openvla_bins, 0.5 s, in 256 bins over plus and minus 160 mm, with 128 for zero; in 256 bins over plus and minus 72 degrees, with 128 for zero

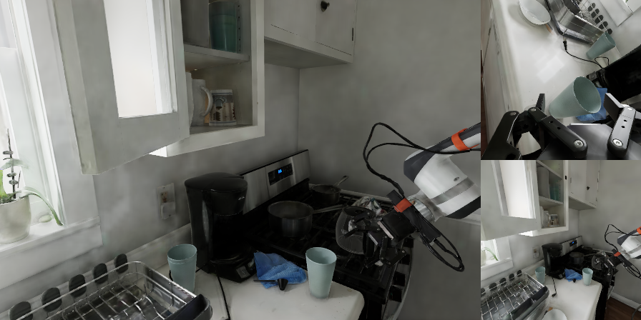R 319 257 721, -84 55 1, -43 -68 59, 88. Camera 584, -2 -98 -22

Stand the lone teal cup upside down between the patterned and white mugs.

134 170 146 92 160 161 254
